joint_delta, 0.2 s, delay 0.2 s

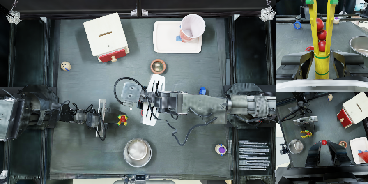R joints -2 2 6 -6 51 15, 30 3 218, 10 51 -85, 97 -23 -2, 17. L joints -10 18 64 -6 -74 1, -51 67 75, -9 -98 -16, -100 9 0, 29. Camera 3 -6 849, 8 1 -100, 0 -100 -1

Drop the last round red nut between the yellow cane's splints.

R547538458533451420483 L503497503507507497471
